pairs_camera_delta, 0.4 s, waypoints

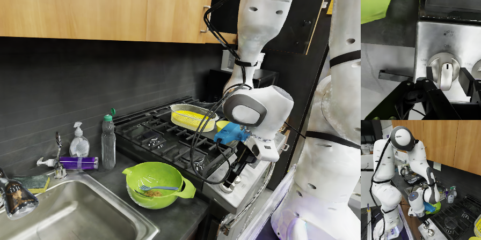R 168 208 744, -31 82 48, 53 -27 80, 42. Camera 522, 11 -92 -38

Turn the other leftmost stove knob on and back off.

position x=+2 y=+0 z=-1 rotation rx=-0.2 ry=+0.0 rz=+0.3 grip=-1
